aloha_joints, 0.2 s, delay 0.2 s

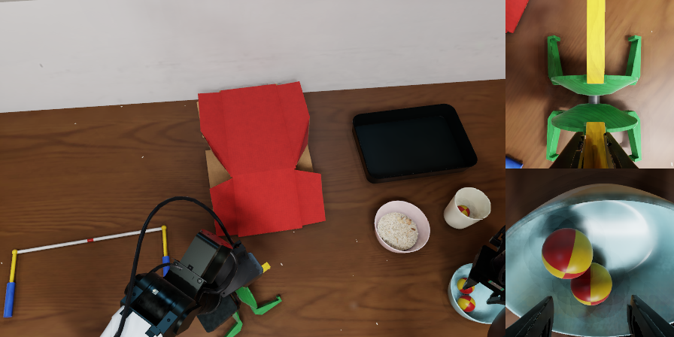R joints -43 111 77 -72 1 -3, 200 -450 59, -20 18 -96, -67 -75 0, 46. L joints -40 77 56 -49 8 19, 223 48 134, 20 -32 -93, -85 -52 -1, 12. Camera 69 3 896, 47 -3 -88, -8 -100 -1
[-0.690, 1.349, 0.986, -0.854, 0.142, 0.336, 0.13, -0.758, 1.942, 1.337, -1.254, 0.014, -0.051, 0.50]

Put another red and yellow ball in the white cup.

[-0.698, 1.370, 0.969, -0.872, 0.142, 0.337, 0.00, -0.768, 1.879, 1.190, -1.115, 0.000, -0.040, 0.50]
